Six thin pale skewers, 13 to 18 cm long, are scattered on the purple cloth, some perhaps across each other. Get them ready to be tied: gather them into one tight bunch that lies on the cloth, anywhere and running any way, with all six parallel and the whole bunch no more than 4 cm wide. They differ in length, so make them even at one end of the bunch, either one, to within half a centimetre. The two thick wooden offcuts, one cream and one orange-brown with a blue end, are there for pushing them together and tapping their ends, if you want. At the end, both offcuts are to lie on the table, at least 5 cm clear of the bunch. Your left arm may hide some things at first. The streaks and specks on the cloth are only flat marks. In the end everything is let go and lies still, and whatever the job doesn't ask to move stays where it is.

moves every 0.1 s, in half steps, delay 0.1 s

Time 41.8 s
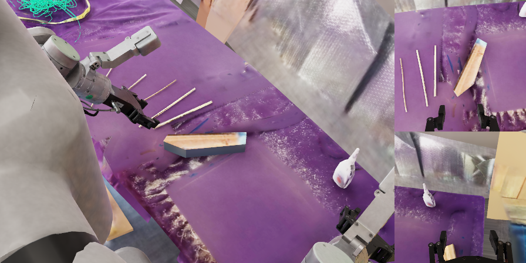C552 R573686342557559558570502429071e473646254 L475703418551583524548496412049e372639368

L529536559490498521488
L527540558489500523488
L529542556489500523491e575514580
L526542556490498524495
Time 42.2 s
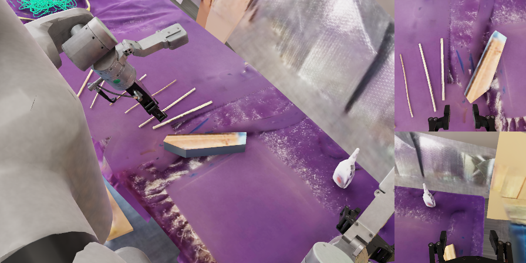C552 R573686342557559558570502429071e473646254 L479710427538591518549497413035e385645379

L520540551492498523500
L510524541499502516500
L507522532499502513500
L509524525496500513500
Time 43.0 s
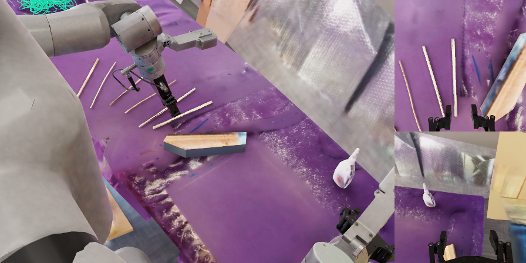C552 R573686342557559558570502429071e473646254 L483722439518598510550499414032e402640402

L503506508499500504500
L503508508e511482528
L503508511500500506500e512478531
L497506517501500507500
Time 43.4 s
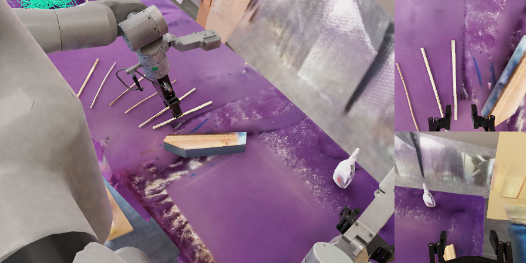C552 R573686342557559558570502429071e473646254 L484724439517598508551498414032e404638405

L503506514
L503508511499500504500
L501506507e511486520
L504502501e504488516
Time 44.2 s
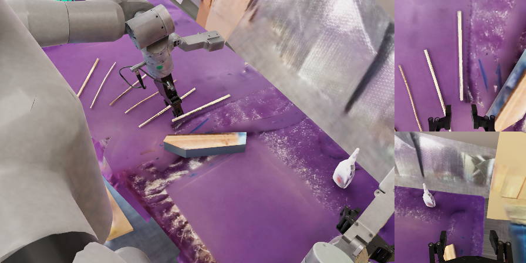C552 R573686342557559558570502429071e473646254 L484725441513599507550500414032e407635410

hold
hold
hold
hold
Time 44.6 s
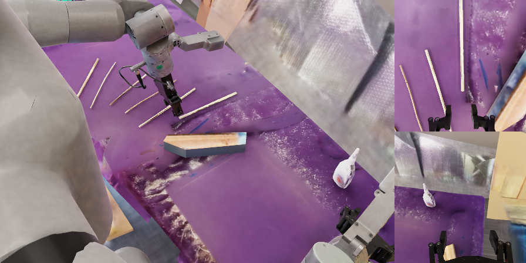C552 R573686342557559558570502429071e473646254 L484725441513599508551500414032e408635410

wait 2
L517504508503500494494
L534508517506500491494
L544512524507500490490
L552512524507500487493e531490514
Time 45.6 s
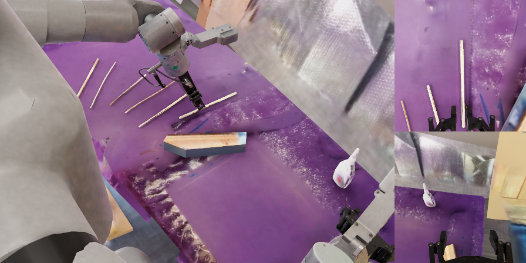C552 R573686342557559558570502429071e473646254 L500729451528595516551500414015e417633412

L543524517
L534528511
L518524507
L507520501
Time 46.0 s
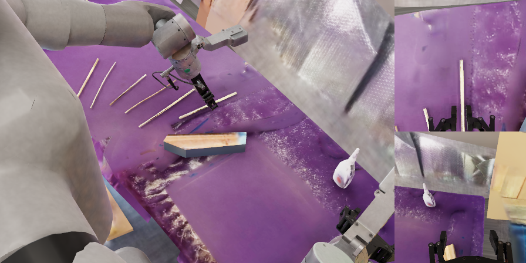C552 R573686342557559558570502429071e473646254 L507734454530594518551500414015e425633411

L501516499500500500495
L500514497500500500495
L501510496
L501508496
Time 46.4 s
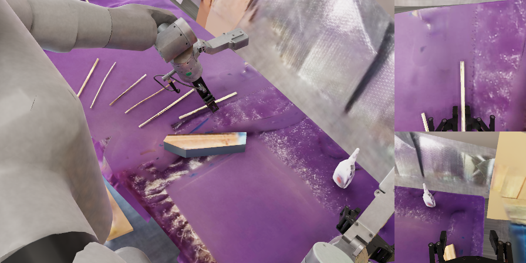C552 R573686342557559558570502429071e473646254 L506736454530594518551500414011e428633410

L503506497500502500495
L503504497500502500495
L503502497500500500495
L503502497500500500495
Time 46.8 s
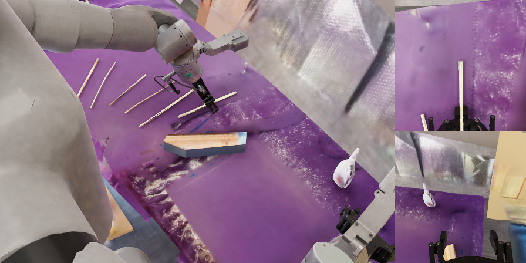C552 R573686342557559558570502429071e473646254 L506737454530594518551500414005e428633410

L493480496500496500500
L484458496499492499500
L458464495499488499504
L436480493500484500500
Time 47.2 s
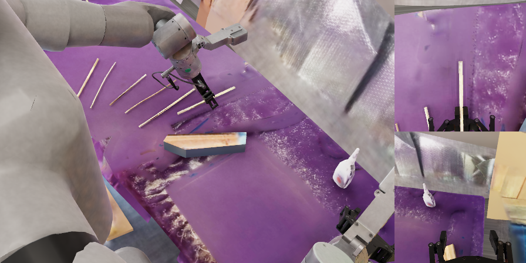C552 R573686342557559558570502429071e473646254 L504730454529594520555500417004e421634411

L428498488499484501500
L436506488499488501500
L448508490499490501500
L459510493500492500500
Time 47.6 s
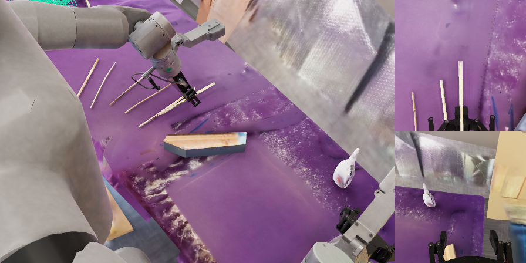C552 R573686342557559558570502429071e473646254 L492730452526594522563500423004e409636409

L467510496500492500500
L472512495500494500500
L482508496
L484510496499496501500
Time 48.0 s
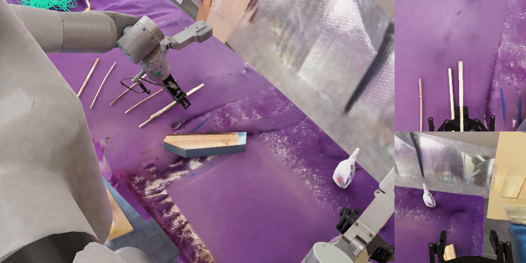C552 R573686342557559558570502429071e473646254 L487731452526594523566500425004e405636408

L489512497
L490514496
L493516493499498499500
L494518494
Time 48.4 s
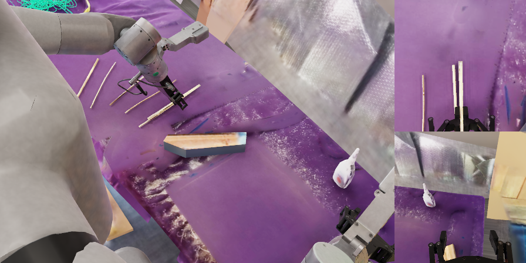C552 R573686342557559558570502429071e473646254 L485732452526594524568500426004e404636408

L494520494
L497514494
L500506494
L501502496
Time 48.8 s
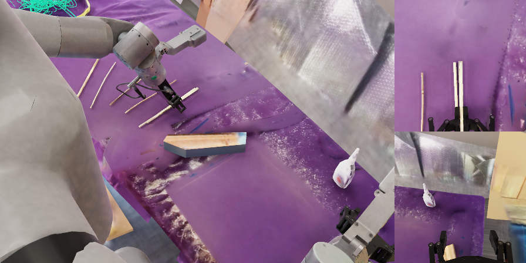C552 R573686342557559558570502429071e473646254 L485734452525594523568500427004e404637407

hold
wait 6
L500500500500498500514
L500500500500498500507
hold
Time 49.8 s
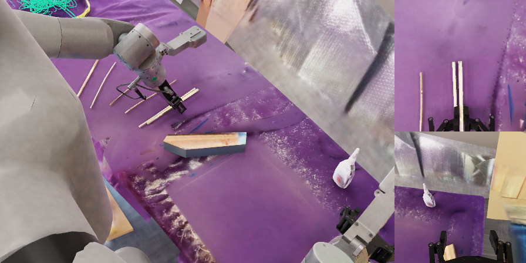C552 R573686342557559558570502429071e473646254 L485735452525594524568500427013e404637407

hold
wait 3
L500498500
L500496500
L489480503496500504500
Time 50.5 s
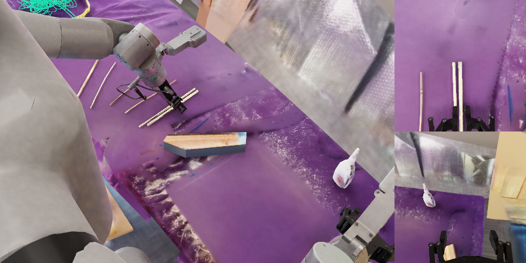C552 R573686342557559558570502429071e473646254 L485734451525594524569500427011e404637407

L475462506494500509500
L455460520493500510511
L444472520490502510511
L455486517494500509508
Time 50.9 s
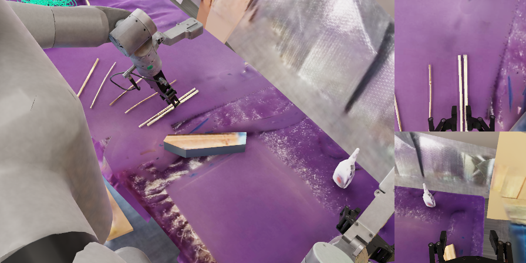C552 R573686342557559558570502429071e473646254 L478728452519597517568499427020e401634409

L463488514496500507510
L466492509494502506508
L463490514497500506506
L470492510497500506500e487476521
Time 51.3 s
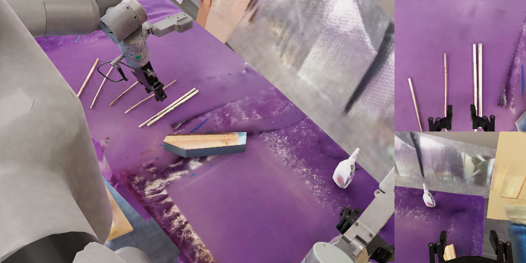C552 R573686342557559558570502429071e473646254 L472727454516598514568499427029e398632412

L476494507e492474523
L485494513
L490494510500500503500
L492496506497500503500
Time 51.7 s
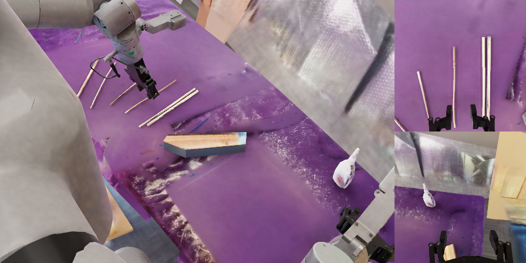C552 R573686342557559558570502429071e473646254 L468726455514598512568500427030e396628414

L489494509
L486494509499500504500e497480517
L484496507e497476520
L485494513500502503500
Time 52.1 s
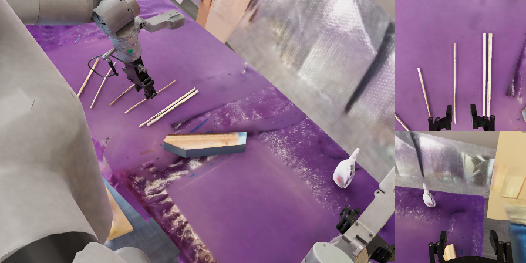C552 R573686342557559558570502429071e473646254 L466725455512599510568500427030e396627416

L490496510
L496496507
L497498506
L497498506
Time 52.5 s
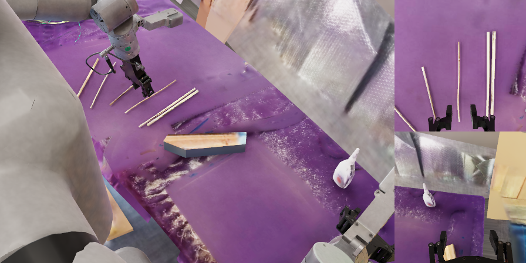C552 R573686342557559558570502429071e473646254 L465725456512599510568499426030e396625417

L499498504
L499498504
L497498506
L497498506
L499498504
L499498504
L497498506
L497498506
L499498504
L506508514501500501494
L514518523501500501494
L523530522500502500488
L524534524500502500488
L517534520500500500491
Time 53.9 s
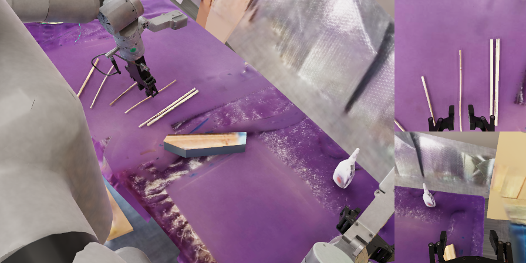C552 R573686342557559558570502429071e473646254 L468731459511599510567500426017e402627417

L513532513
L504526507
L501518504e520496506
L501512504501500501495e514494506
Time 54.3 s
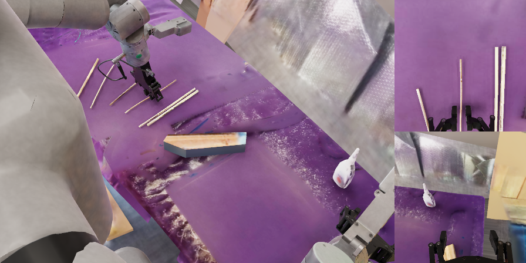C552 R573686342557559558570502429071e473646254 L470736460512599510567499426014e408628417

L499508507501502501495
L500506506
L500504503
L499504501501500501495
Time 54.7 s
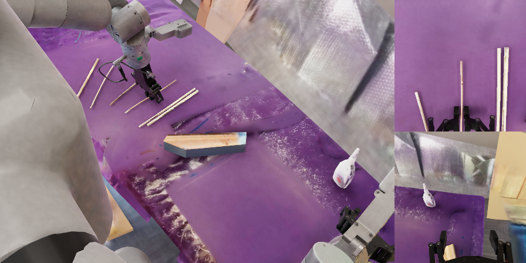C552 R573686342557559558570502429071e473646254 L470737461512599510567500426007e410627418

L499504501500500500495
hold
hold
L500482500
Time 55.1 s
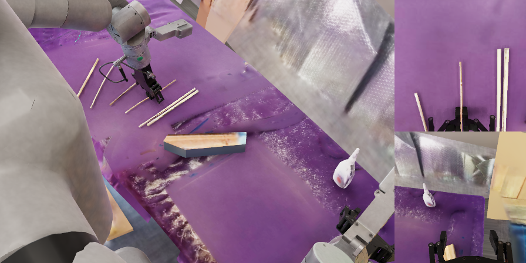C552 R573686342557559558570502429071e473646254 L470738461512599510567499426003e410627418

L503464497
L520458491501498501504
L534466483
L530482481
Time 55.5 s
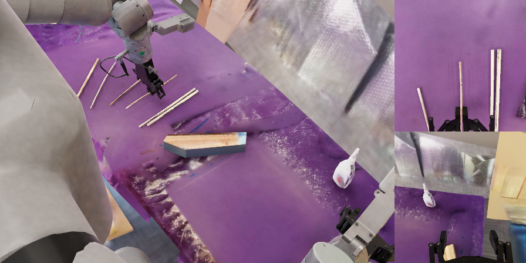C552 R573686342557559558570502429071e473646254 L473731459510599511568501427003e408627418

L528496483
L524504484
L532504481
L520500491e514494506
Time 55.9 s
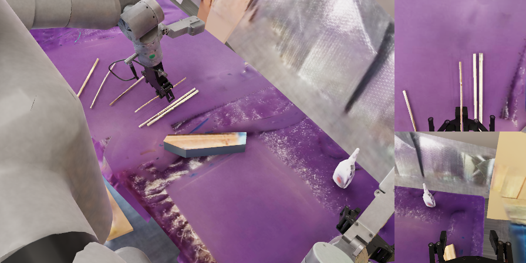C552 R573686342557559558570502429071e473646254 L478731455511599510567501426003e410628417

L514504497500498500500e513492507
L506508503
L507506501
L507508499
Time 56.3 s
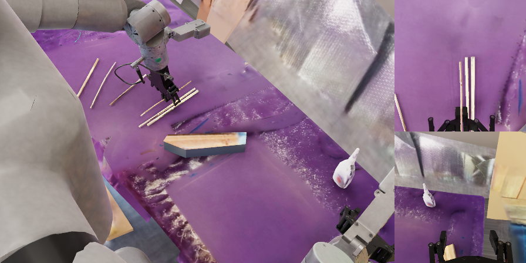C552 R573686342557559558570502429071e473646254 L481733454511599510568500427003e413628417

L506508503
L504508501
L503508503
L500510503
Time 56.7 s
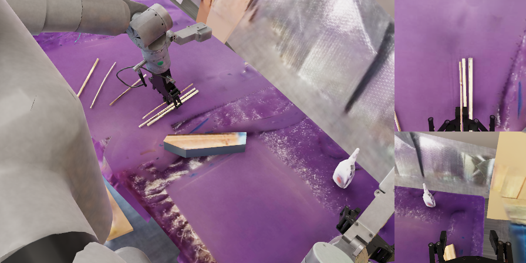C552 R573686342557559558570502429071e473646254 L481734454511599510568500427003e415629416

L500508503
L500504503
L503500503
L501498504
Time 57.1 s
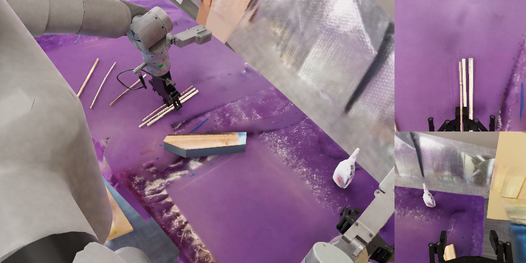C552 R573686342557559558570502429071e473646254 L481736454511599510568500427003e416629416

L501498504
L501498504
L501498504
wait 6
L501500501
L501500501500498500514
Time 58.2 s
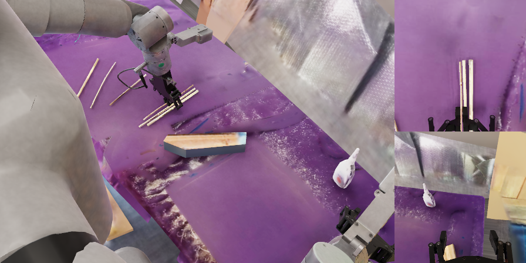C552 R573686342557559558570502429071e473646254 L482736454511599511568501427003e416629416

L500500500499498499507
hold
hold
L497500503
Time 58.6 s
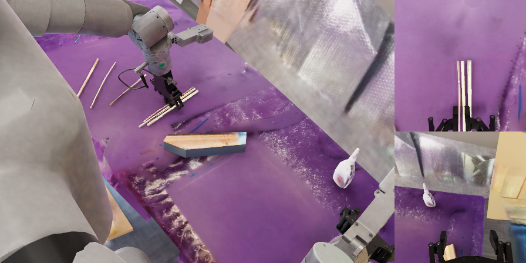C552 R573686342557559558570502429071e473646254 L482736454511599510568500427010e416629416

L497500503
hold
L499498501
L499496501
L487480504
L476466504501496501500
L452468512501494501500
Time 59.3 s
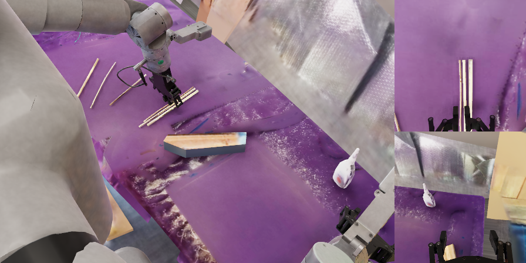C552 R573686342557559558570502429071e473646254 L481733455511599510569500428010e413628417

L439478510500494500500
L427486515500492500511
L429488515500492500511
L429490515500492503516e448470510
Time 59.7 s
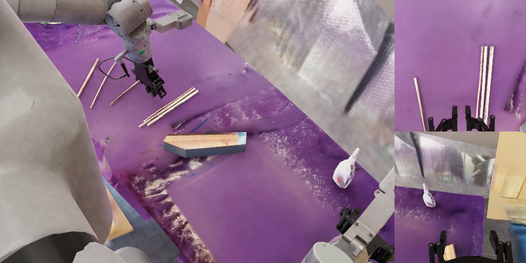C552 R573686342557559558570502429071e473646254 L468728457511599511573499432019e401624419

L436492513501492501510
L453494510501496501506
L462498504499498501500
L469496506500496500500
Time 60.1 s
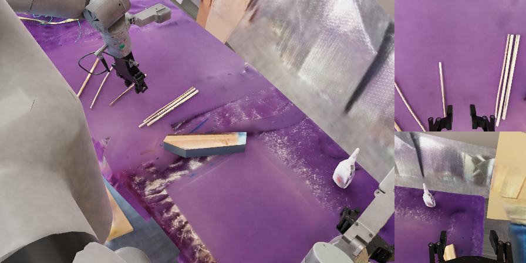C552 R573686342557559558570502429071e473646254 L459726460510599511576500435028e394620420

L472496506
L477498503
L482498502
L482498502500498500500
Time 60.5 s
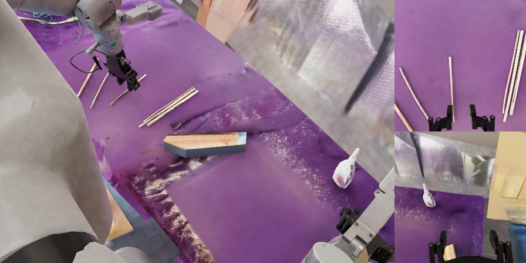C552 R573686342557559558570502429071e473646254 L454726461510599512577500436028e391618420

L484498502
L487498501
L487498501499498501500
L487498501
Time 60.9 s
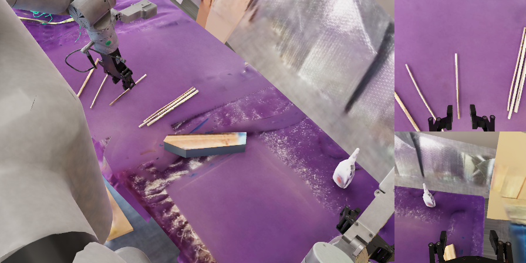C552 R573686342557559558570502429071e473646254 L452725461510599512578500437028e389617421

L487498501
L490500501
L496500499
hold
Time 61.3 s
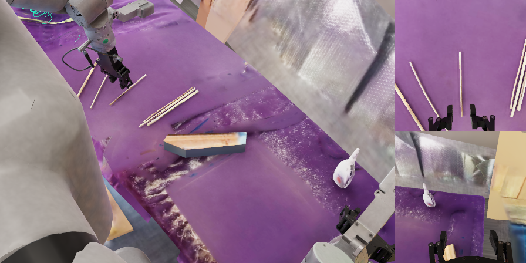C552 R573686342557559558570502429071e473646254 L450725462509599512578500438028e388617421

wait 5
L509510508501498499494
L514518517501498499494
L521530521500500500488
L526536522500500500489
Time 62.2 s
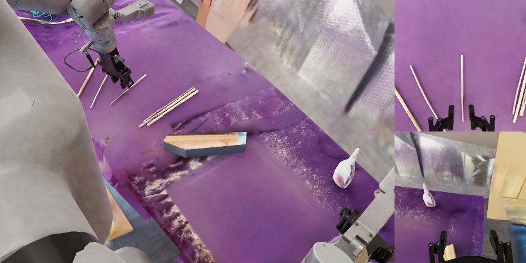C552 R573686342557559558570502429071e473646254 L452728465509599512578500438020e392619420

L521536515500500500492
L514532508
L507526504
L504520501
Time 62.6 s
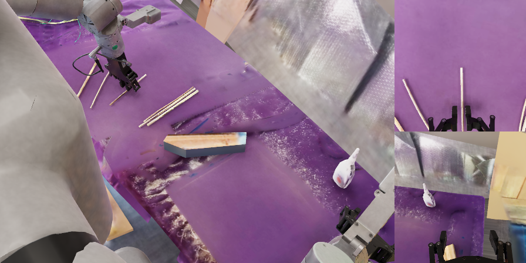C552 R573686342557559558570502429071e473646254 L454735467509599512578500438013e398623420

L503514500
L503512500
L503508500500500500495
L504506501500500500495
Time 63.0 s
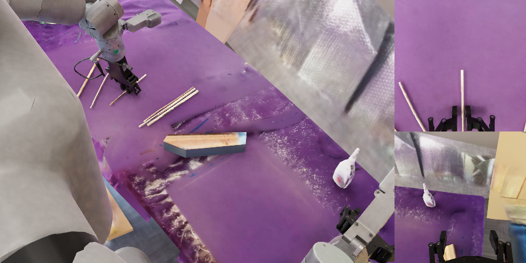C552 R573686342557559558570502429071e473646254 L454737467509599512579500438011e400624419

L504504499499500499494
L506504497499500499495
L503504497
hold
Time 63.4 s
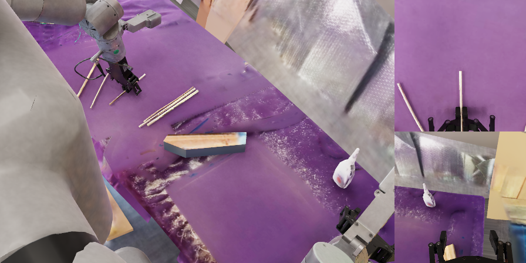C552 R573686342557559558570502429071e473646254 L454738467510599512579500438002e400624419

L508482497500502500500
L514464494500504500500
L534460491500508500504
L547470487501508501500
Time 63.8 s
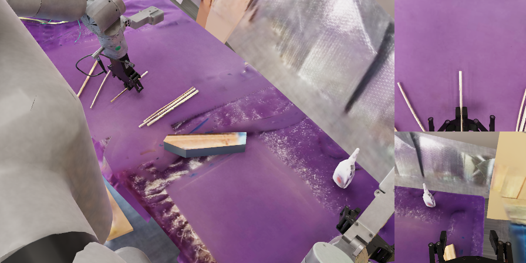C552 R573686342557559558570502429071e473646254 L456733466509599512577500436002e400623420

L566482481501508499500
L573490477500508497500
L572496478499510499500
L566498481500510500500
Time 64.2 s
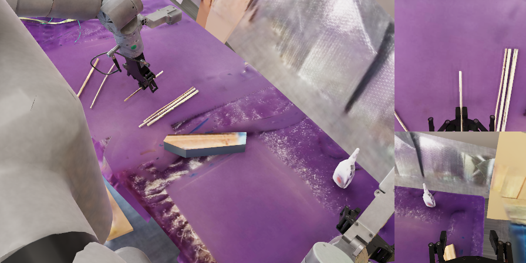C552 R573686342557559558570502429071e473646254 L467730463510599511574500433002e404624420

L545498488
L538502490
L534506491500504500500
L541506487500506500500
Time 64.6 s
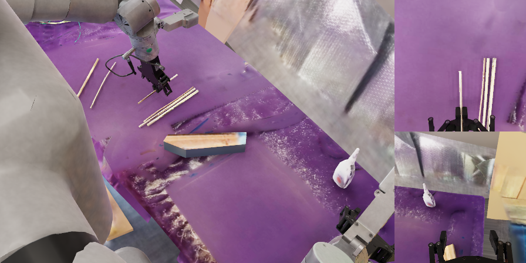C552 R573686342557559558570502429071e473646254 L477731460511599511571500430002e411626419

L524502493
L520504494
L517506497500504500500
L520506494
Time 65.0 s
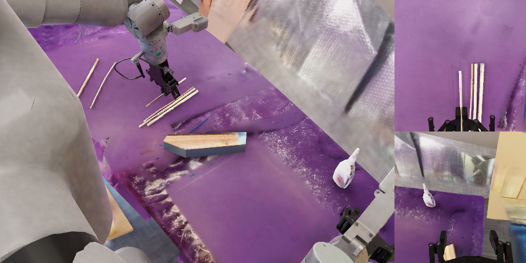C552 R573686342557559558570502429071e473646254 L481732458511599511570500428002e415627418

L514506497
L511508497
L510508499
L508510500e518494504
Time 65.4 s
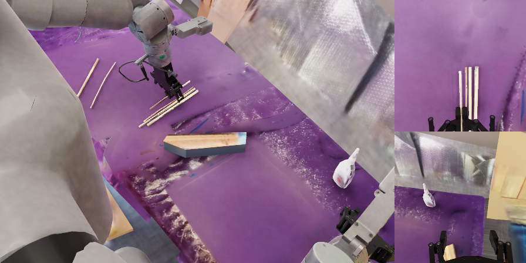C552 R573686342557559558570502429071e473646254 L483734458511599510569500428002e418627418

L506510500500502500500e517494503
L503508503
L504504501
L504502499
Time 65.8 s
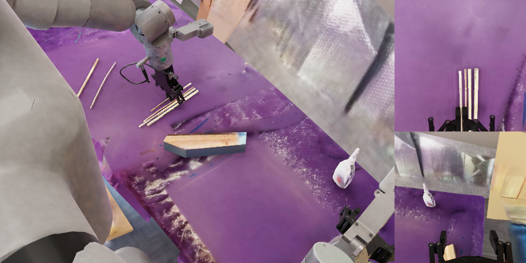C552 R573686342557559558570502429071e473646254 L483735458511599510569500428002e419627418

hold
hold
hold
L503500500500502500514
L501500501500502500507
